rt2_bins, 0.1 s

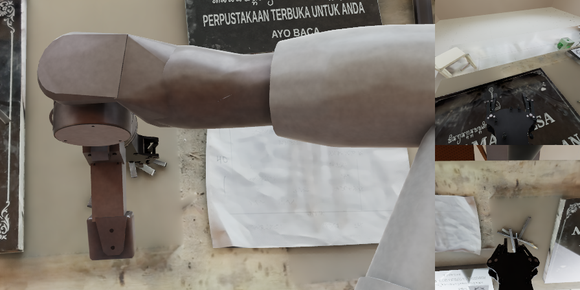R 310 -68 67, -1 1 -100, 4 100 1, 19. L 475 342 138, 80 -20 -57, -26 -96 -2, 70. Camera 150 -172 757, 24 -3 -97, -6 -100 1

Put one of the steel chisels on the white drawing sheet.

0 126 128 125 128 128 138 188 128 128 128 128 128 128 0
